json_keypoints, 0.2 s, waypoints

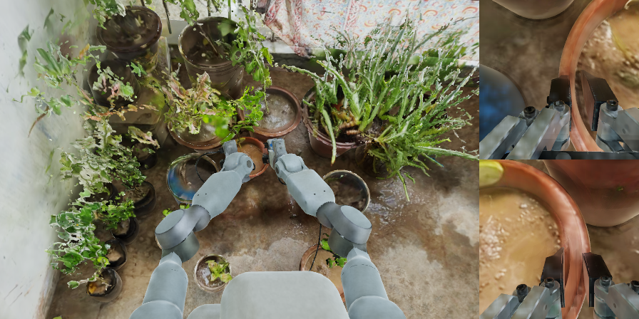R 745 -85 120, 60 19 -78, 27 -96 -3, 15. L 708 78 129, 50 13 -86, 28 -96 2, 12. Camera 33 55 1463, 45 -2 -89, -2 -100 1
{"right": {"points": [673.9, -107.4, 213.8, 740.6, -67.8, 120.6, 750.1, -101.5, 119.7]}, "left": {"points": [648.1, 63.0, 232.0, 712.3, 63.2, 129.4, 703.5, 93.7, 128.8]}}

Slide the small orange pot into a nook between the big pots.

{"right": {"points": [680.3, -108.4, 218.0, 750.8, -75.5, 126.0, 756.3, -94.7, 125.6]}, "left": {"points": [647.5, 59.2, 234.1, 710.9, 63.4, 131.8, 705.6, 82.7, 131.3]}}
